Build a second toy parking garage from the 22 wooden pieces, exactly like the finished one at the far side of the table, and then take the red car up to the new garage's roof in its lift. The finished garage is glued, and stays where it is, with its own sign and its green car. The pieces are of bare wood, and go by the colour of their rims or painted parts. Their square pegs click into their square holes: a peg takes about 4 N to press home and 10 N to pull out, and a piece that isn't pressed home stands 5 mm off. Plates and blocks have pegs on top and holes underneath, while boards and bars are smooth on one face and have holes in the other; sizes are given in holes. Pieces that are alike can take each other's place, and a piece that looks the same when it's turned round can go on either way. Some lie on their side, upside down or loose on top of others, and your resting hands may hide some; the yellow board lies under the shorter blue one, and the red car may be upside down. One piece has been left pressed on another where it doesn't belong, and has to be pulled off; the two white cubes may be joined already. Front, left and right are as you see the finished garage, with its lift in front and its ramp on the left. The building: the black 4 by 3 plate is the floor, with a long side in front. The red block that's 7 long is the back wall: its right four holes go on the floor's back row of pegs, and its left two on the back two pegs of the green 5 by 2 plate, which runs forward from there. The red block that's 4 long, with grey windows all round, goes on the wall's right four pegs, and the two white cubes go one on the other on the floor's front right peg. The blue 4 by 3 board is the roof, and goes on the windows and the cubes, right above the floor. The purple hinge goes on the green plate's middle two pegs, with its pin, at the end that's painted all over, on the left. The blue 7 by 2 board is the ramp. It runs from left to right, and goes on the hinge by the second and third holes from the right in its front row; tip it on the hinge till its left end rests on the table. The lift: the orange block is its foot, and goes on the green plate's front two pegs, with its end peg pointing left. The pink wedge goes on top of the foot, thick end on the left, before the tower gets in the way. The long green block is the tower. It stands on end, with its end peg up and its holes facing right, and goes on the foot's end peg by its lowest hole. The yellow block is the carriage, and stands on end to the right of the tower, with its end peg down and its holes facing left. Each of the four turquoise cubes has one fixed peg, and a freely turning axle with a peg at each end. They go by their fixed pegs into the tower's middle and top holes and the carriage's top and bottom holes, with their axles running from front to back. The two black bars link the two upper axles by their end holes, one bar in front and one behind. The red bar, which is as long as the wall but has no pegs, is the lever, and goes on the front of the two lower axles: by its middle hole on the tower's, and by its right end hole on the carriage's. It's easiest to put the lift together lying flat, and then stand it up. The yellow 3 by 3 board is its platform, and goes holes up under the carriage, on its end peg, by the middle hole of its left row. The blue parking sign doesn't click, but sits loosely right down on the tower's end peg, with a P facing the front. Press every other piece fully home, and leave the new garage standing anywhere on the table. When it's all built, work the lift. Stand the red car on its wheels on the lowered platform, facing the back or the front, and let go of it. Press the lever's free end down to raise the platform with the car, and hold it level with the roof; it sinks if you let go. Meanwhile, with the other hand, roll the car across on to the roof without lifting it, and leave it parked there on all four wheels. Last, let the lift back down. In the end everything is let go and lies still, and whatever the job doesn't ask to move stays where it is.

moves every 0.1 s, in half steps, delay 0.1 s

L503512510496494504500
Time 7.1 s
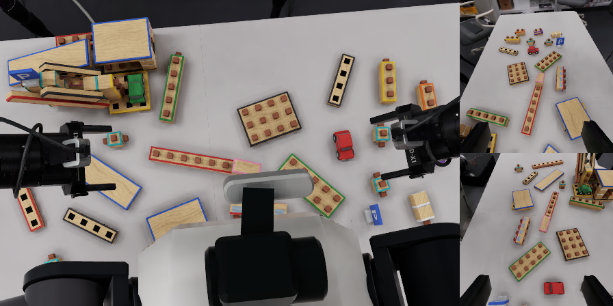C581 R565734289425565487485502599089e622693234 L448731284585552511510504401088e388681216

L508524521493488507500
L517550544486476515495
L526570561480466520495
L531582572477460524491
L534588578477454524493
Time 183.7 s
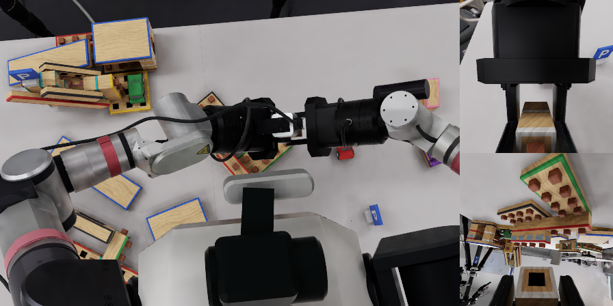C581 R528771305419558501507512401042e613698261 L528765304577562513507511401031e426706266

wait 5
R508494501
R514490499
R530480499 L498500500
R543472497 L498502502
R556462502504498496500 L481510512493492507490
R562454503509494493500 L465516522486486515490
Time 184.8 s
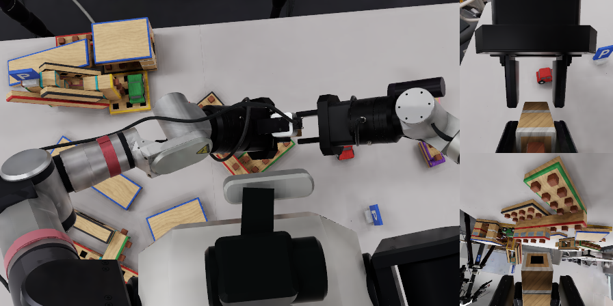C581 R535766305419559502507513401042e617693260 L528765304577563513508510401031e426706266

R573452514524486484500 L437526544481474526490
R582456519535478478500 L415536557476464536490
R596480528546468469500 L403542564475458542490
R601504531550462461500 L400542566475456542490
R607526534549458457505e509478493 L407542564480456538490
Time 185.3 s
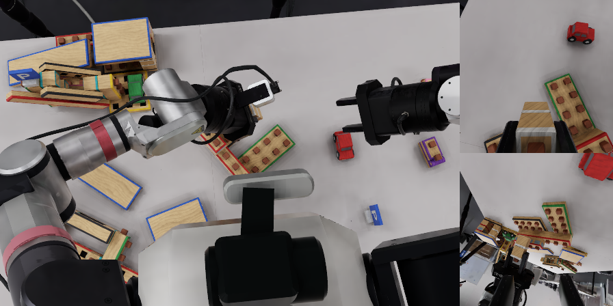C581 R557758310432573507532537413042e625678258 L507774316550585517537496407031e426703270

R609538536547454455505e505496492 L411542561484456537490
R611544536543452454505 L433536545489466529490e537504514
R609542536539450454500 L452532533492476519490e533506508
R611542536533448451500 L478524514495486510490
R609542536529446451500 L491514505500496504490
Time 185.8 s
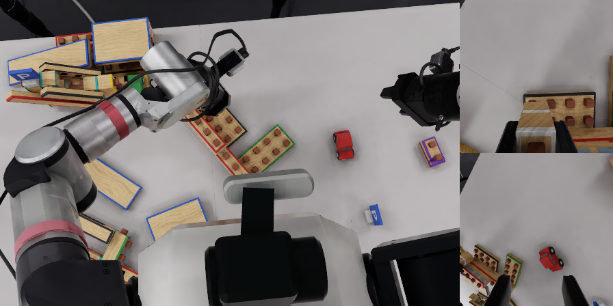C581 R583767319459590516577543452048e626675258 L490784328522596517564499423031e434702274

R601554535523448452500 L502506498
R593564532519452456500
R574574524512460465500
R560578519507470471500
R537560512504480480500
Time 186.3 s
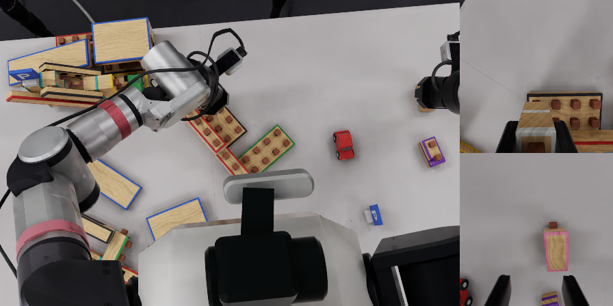C581 R610784328491597524600508503048e621684262 L489785329520597517565500424031e435702274

R523540509503488488500
R512518505503494494500
R502506500
hold
hold
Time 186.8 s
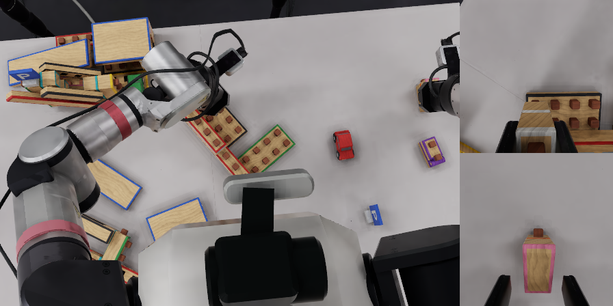C581 R615791329497597526599500511048e617690264 L489785329520597517565500424031e435702274

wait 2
L500506502
L500514502498498500490
L500516502
L500514502
L500510502
L498506502
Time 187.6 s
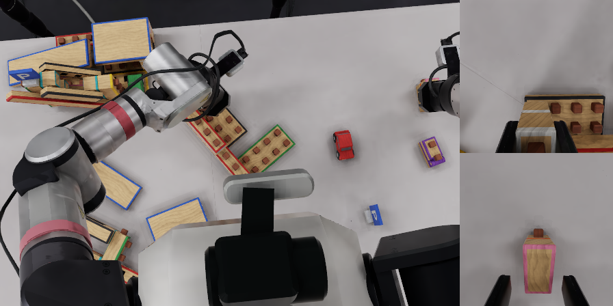C581 R615792329497597526599500511048e617690264 L489788329520597517566499425031e437703274

hold
hold
L500502500
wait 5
L498500502
L498502502
hold
L502502500
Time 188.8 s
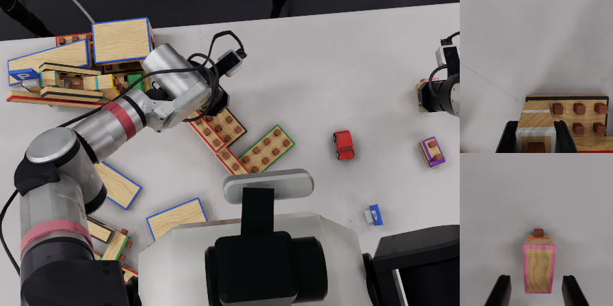C581 R615792329497597526599500511048e617690264 L489789329519597517566500425031e437703274

L502502500
L500504500
L500504500
L500506500
L500506500
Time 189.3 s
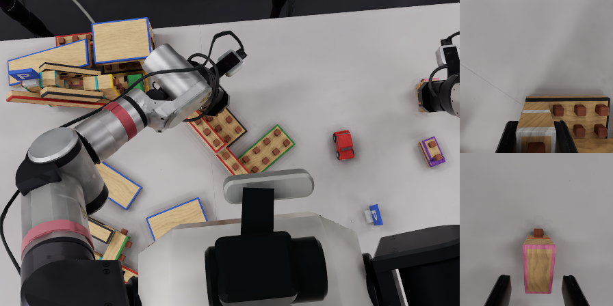C581 R615792329497597526599500511048e617690264 L489790329520597517566500425031e438704274

L500506498
L500506498
L500506500
L500506500
L500504498
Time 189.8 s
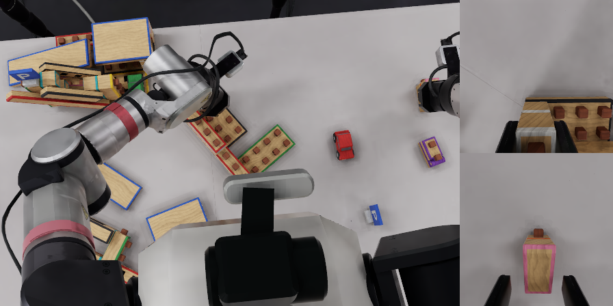C581 R615792329497597526599500511048e617690264 L489791329520597517566500425031e439704274

L500504498
L500504498
L500504498
L500504498
L500506498
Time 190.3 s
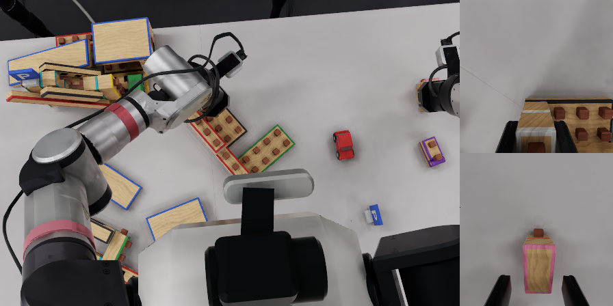C581 R615792329497597526599500511048e617690264 L489792329520597517566500425031e439704274

L500504500
L500500500
hold
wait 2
R500506500 L500500500500500500514
R502512502 L500500500500500500514
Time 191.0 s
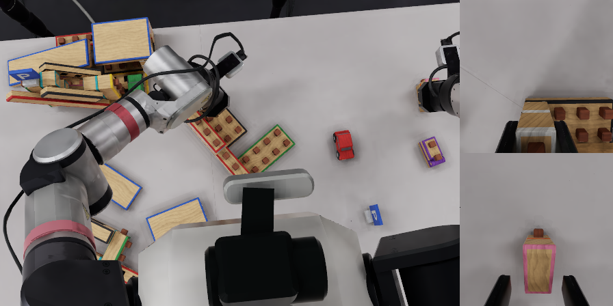C581 R615792329497597526599500511048e617690264 L489792329520597517566500425031e439704274

R501524506 L498490498500500500512
R499532510 L496480496
R497534510 L490462495
R497534510 L487448493
R497526508 L488456497
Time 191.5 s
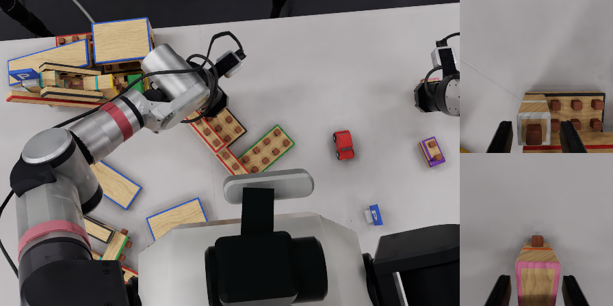C581 R615799331497597526599500512048e612696267 L488787328520597516566499425044e435703274

R497516506 L494470497
R500506504500502500460 L498484498
R500502502500502502460 L498494500
R500500502500500500467
R500500500500500500470
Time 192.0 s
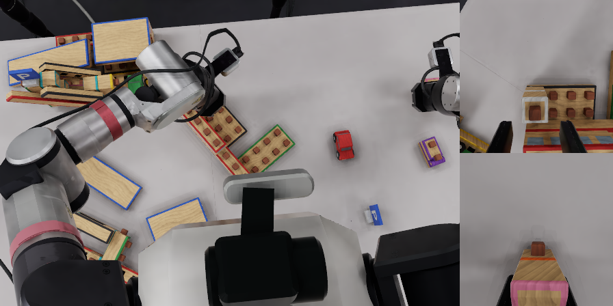C581 R615802332497597525599500511031e608699269 L487782327520597517566500425044e431701274

R498500500500500500470
R498500500500502502470
hold
hold
hold
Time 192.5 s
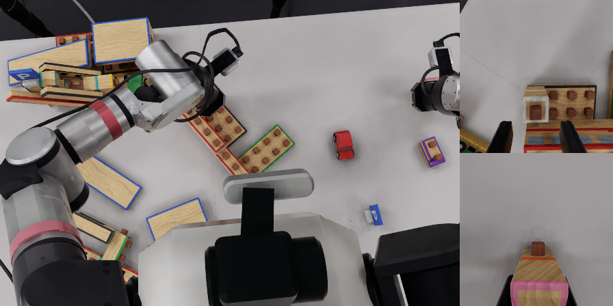C581 R614802332497597525599500511031e608698268 L487781327520597517566500425044e430701274

hold
R500492500 L488492495500506500500
R500484498 L479484488500512502500
R490470495498510500490 L453482473500524504506
R477462489496522502490 L434480461500536504506
R453462485493536505490 L409494448497546506512
R459476486494532503490 L445500466498530504509
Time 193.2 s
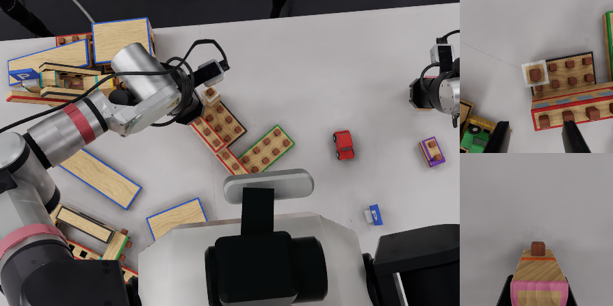C581 R610795331498597524600503496031e613694267 L475777321521597512547501412051e419697271

R447476484491538505490 L438506463498530504505
R463482488494532503490 L461502474500524500500
R445480488494540503490 L434512463498528502509
R457484487494538503490 L463508472500524500509
R427478486493550505490 L432516463498528504505
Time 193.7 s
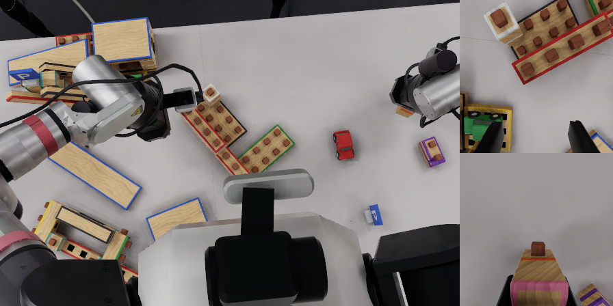C581 R598791326502599516592505461031e614692267 L461778312521598505522500402063e408692265

R410474474490580503490 L417516447498550498510
R382472473489586505490 L386522436498552500509e449478446
R384478472490590501490 L392524436498552500513e457482449
R386484474492588497490e436560511 L396526441498550498509
R388490472494586495490e425564510 L405538446498546496505
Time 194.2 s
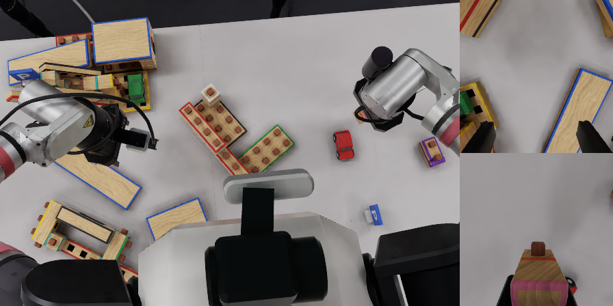C581 R574785318508600503540499408031e605700269 L437783298522597494475500403080e398687255

R390496472495586493490 L411552446498542496500
R390502472495584491490 L436556457498530498500
R390506472497584488490 L457556469498520500500
R395510471498584486490 L484542484500512498500
R398514473498580486490 L495528491
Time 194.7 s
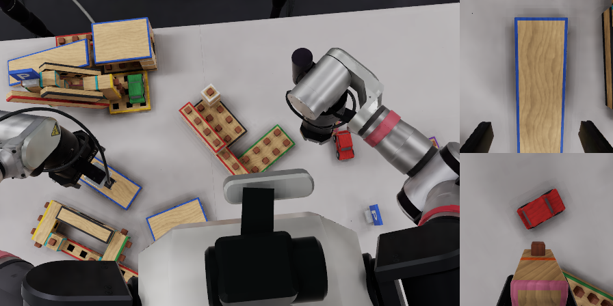C581 R548786311514599490467495406031e584713272 L421794288522597487447500415083e396689250

R422518480497562488490 L500514496
R441520486499542490490e442496518 L500506498
R473518493499524492490e476490520
R490512499
R500506502
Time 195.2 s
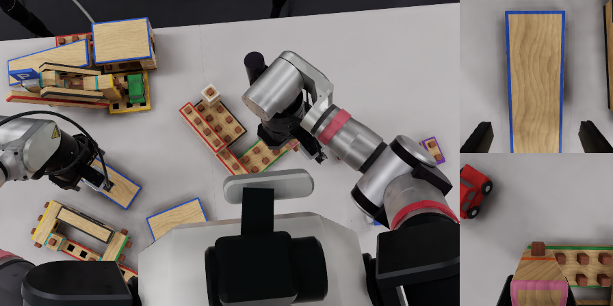C581 R530791306517597480425500434031e566716274 L420798287522597486447500415083e398691250

hold
hold
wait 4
R494506501
R490512501
R494514501
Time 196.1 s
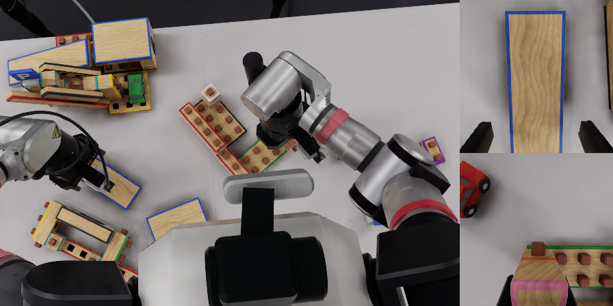C581 R530792306517597480425500434031e565716275 L420798287522597486446500416083e398691250

R500514502
R502510502e506490515
R502504500e510488515
R506502505
hold
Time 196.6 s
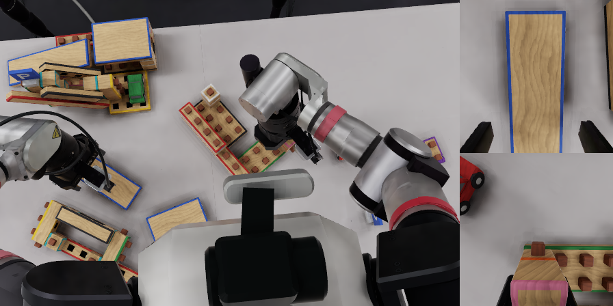C581 R529795306517597480425500434031e564714277 L420798287522597486446500416083e398691250

hold
hold
hold
Re507494509
Re507494509
R506500503
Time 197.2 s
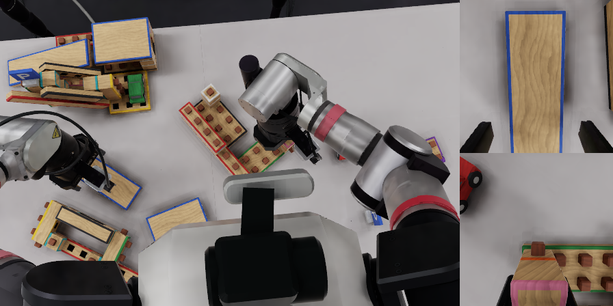C581 R529795306517597480425500434031e564714278 L420798287522597486446500416083e398691250

hold
hold
hold
hold
hold
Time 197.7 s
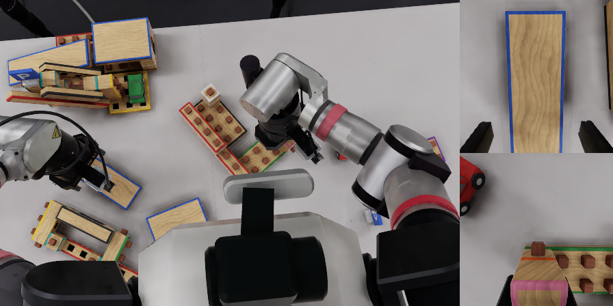C581 R529795306517596480425500434031e565714278 L420798287522597486446500416083e398691250

hold
R500502500
R500502502
R500504500
hold
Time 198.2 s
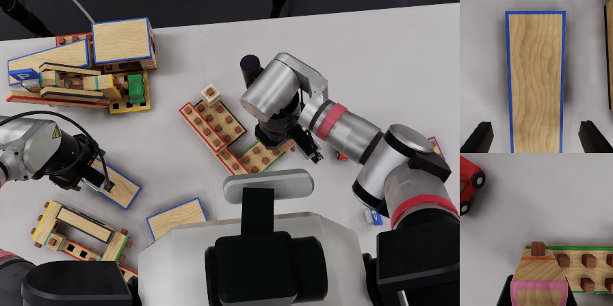C581 R529795306517597480425500434031e565713278 L420798287522597486446500416083e398691250

R498504498
R498504500
R500506500e501492510
R500508498e503492510
R502504500
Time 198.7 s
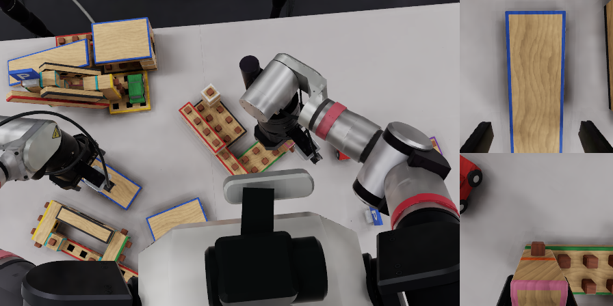C581 R529796306517597480425500434031e565713279 L420798287522597486446500416083e398691250

R500504500
R500504500
R500506500
R500506500
R500508500
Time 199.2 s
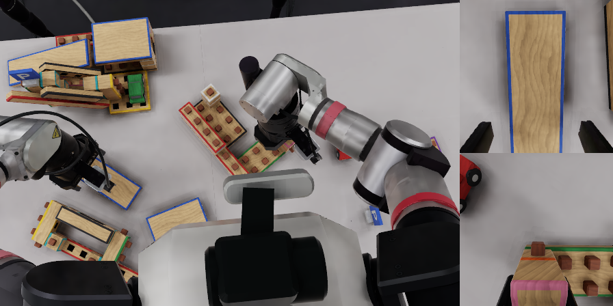C581 R529797306517597480425500434031e564712280 L420798287522597486446500416083e398691250

R500508500
R500506500
R500506500
R500506500
R500506500
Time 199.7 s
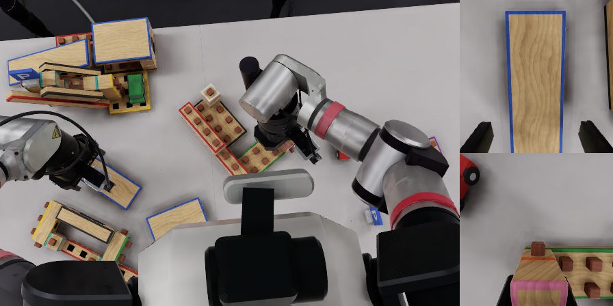C581 R529798306517597480425500434031e564712280 L420798287522597486446500416083e398691250

R500504500
R500506500e501494506
R500506500e501494506
R500500500
hold
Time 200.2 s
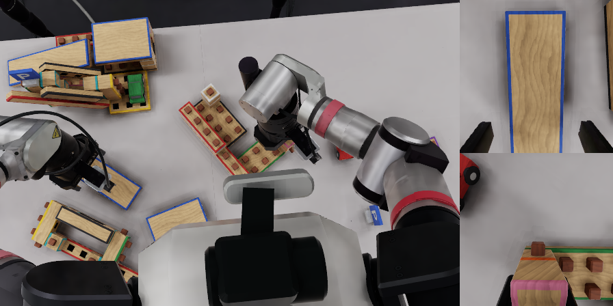C581 R529798306517596480425500434032e564712281 L420798287522597486446500416083e398691250

hold
hold
hold
R500500500500500500514
R500500500500500500514
R500500500500500500512
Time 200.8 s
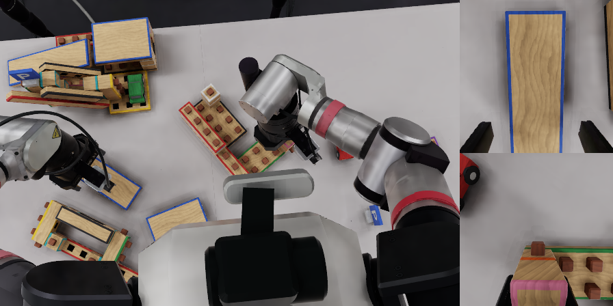C581 R529798306517597480425500434038e564712281 L420798287522597486446500416083e398691250

hold
hold
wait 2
R498490502
R498480504
R493462509
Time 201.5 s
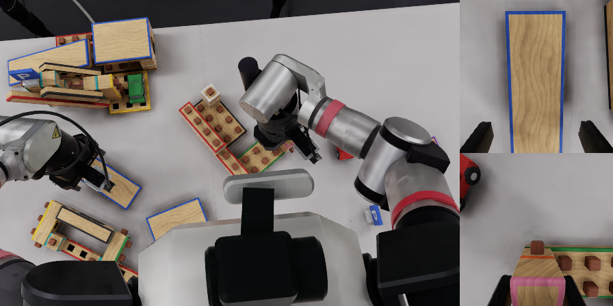C581 R529797306517597480425500434044e564712281 L420798287522597486446500416083e398691250

R491448513
R491456511
R493470507
R496484504
R498494504
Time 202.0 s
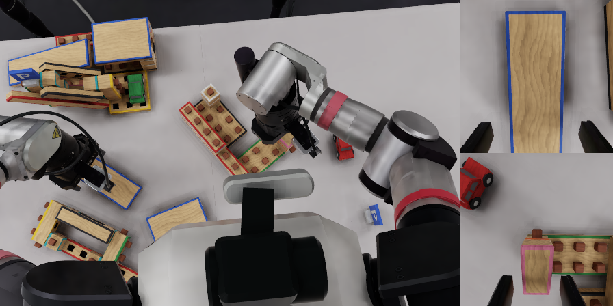C581 R527788308517597480425500434044e566709283 L420798287522597486446500416083e398691250

hold
hold
R512486499
R524472499502504500500
R553458494504508502500
R575448490506508503500
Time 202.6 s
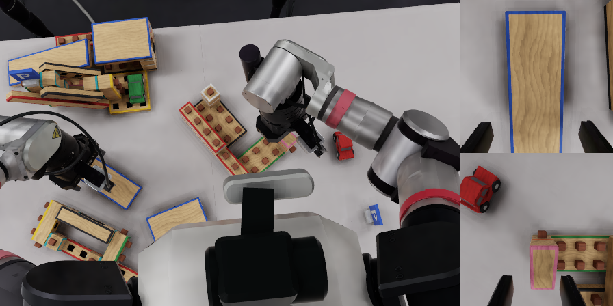C581 R531783308516597481424500436044e573708282 L420798287522597486446500416083e398691250

R604460489508510503500e621466483
R616476486508512505500e628456473
R632492484508512503500
R631502482510514505500
R633506482510514505505
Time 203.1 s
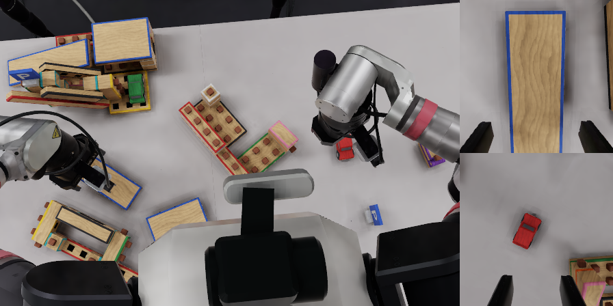C581 R559776306511599488417502444044e602699274 L420798287522597486446500416083e398691250

R635508482508514505505
R635508482508516505505
R635506480508516505500
R629520482508514505500
R624534483508514503500
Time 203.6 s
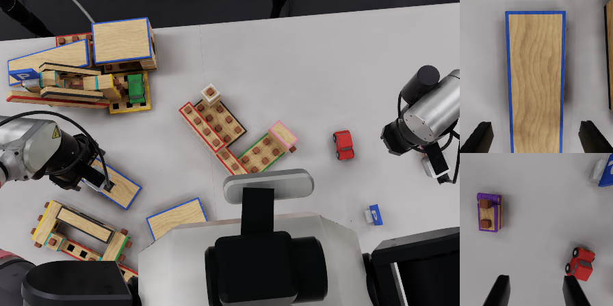C581 R590777302504600495411501454050e621686259 L420798287522597486446500416083e398691250

R602552485506512503500
R586564487504510502500
R551554489502508504500
R529538491
R508518497
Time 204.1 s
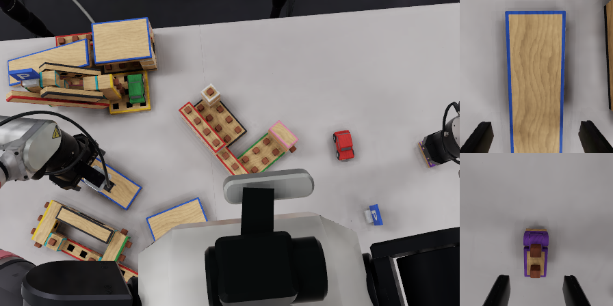C581 R615790300501600500407500463050e624685251 L420798287522597486446500416083e398691250

R500504500
hold
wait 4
R498508498
R498514498
R500524498
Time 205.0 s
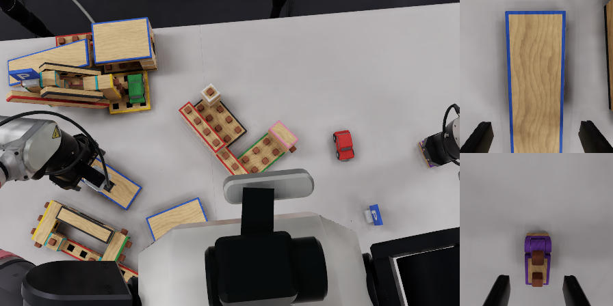C581 R615793299500600499407500463050e623687251 L420798287522597486446500416083e398691250

R500532498
R500536498
R500536500
R502526500
R500518500
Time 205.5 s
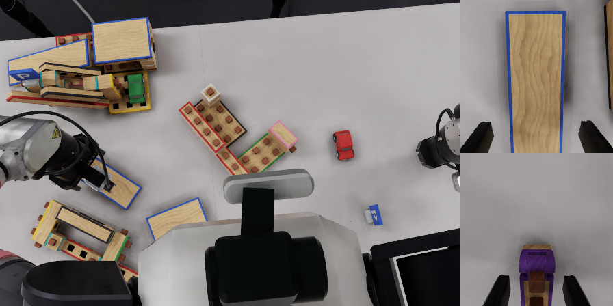C581 R615801299500600499407500463050e619693252 L420798287522597486446500416083e398691250

R502508500502500500460
R500502500502500500460
R502500498500500498465
R502500498498500498470
R502500498498500500470
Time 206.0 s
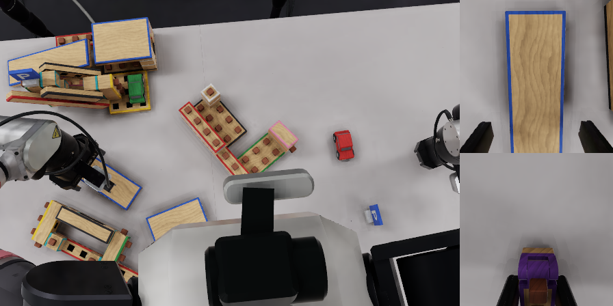C581 R615802299500600500407500463031e619695252 L420798287522597486446500416083e398691250

R502500500500500500470
hold
hold
hold
hold
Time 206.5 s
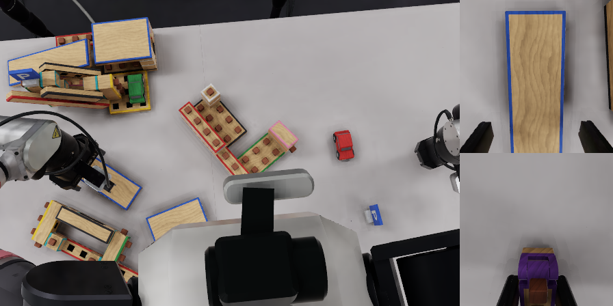C581 R615802299500600500407500463031e619695252 L420798287522597486446500416083e398691250

R500492498
R500484498
R494462499
R484442500
R464420500500494500490
R448406498500492500490
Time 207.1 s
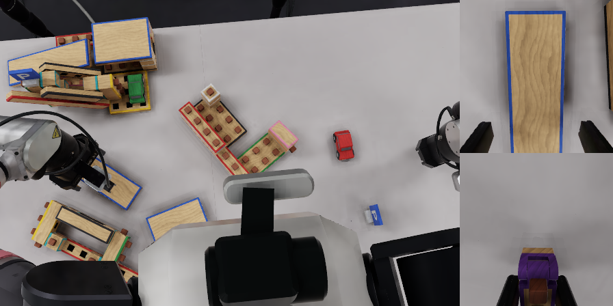C581 R612793299500600500407500463031e622688251 L420798287522597486446500416083e398691250

R424416498500490500490
R408432496500490500490
R386456498500488500490
R375474501502486500490
R363486497502484502490
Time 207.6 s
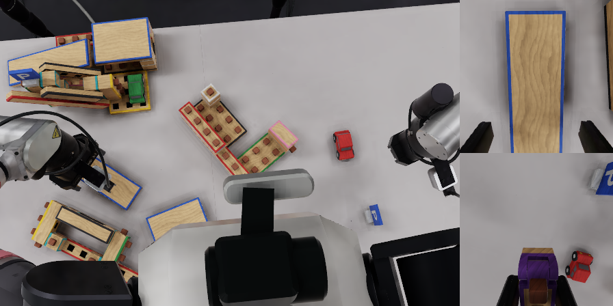C581 R589776298501600500410501456031e624682254 L420798287522597486446500416083e398691250

R363488497500484502490
R361488499500486502490
R363488499502486502490e425578542
R363490497502484502490e415572543
R364490496500486502490
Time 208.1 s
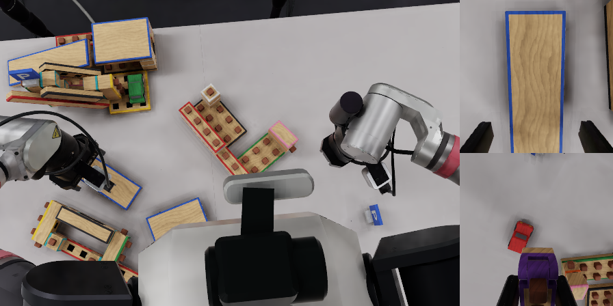C581 R554773297501600500417501445031e609700264 L420798287522597486446500416083e398691250

R371504498500486500490
R379520499500486500490
R400550497500490500490
R416574497500492500490
R442576496500492500490e439520506
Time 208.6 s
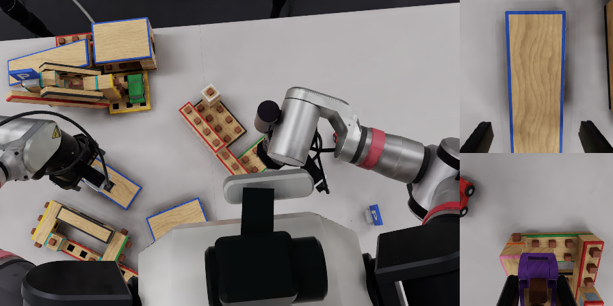C581 R526777296500600500422500437031e586712273 L420798287522597486446500416083e398691250

R458566498500494500490e451514503
R482542500
R492520499
R498508502
hold
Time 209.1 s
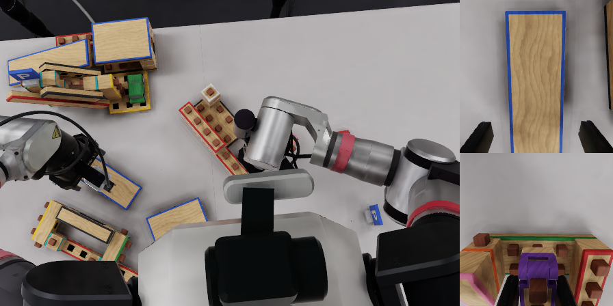C581 R517791296500600500424500435031e576716273 L420798287522597486446500416083e398691250

hold
hold
R498506502
R498512502
R500514500
R500514500
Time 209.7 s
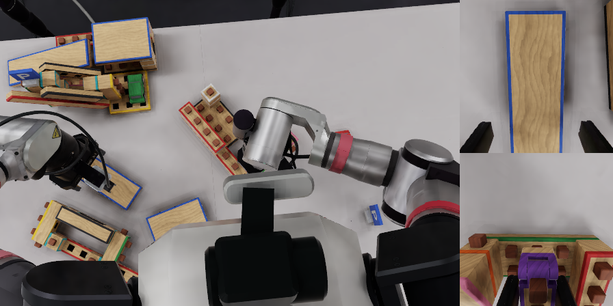C581 R516793296500600500425500434031e575716272 L420798287522597486446500416083e398691250

R500510498
R500506496
R500504498
R500504498
hold
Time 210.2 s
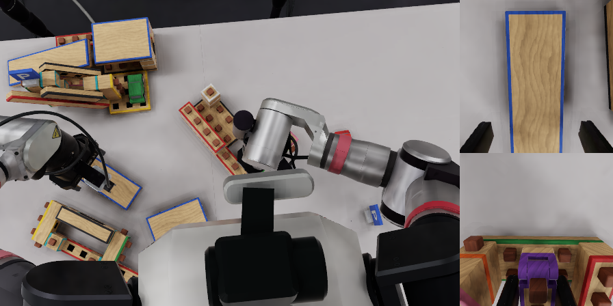C581 R516795296500600500425500434031e575716272 L420798287522597486446500416083e398691250

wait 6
R502502500
R502504500
hold
R500502500
R500504500
R500506500
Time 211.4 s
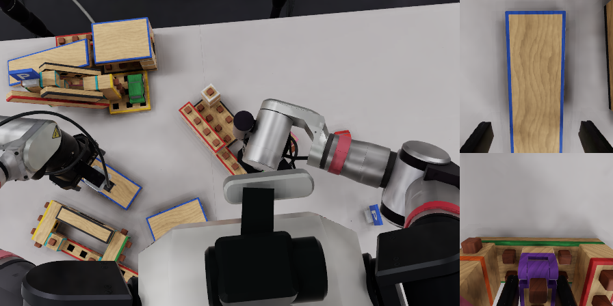C581 R516796296500600500425500434031e575716272 L420798287522597486446500416083e398691250

R502506498
R502506498
R502504498
R500504498
R500504498
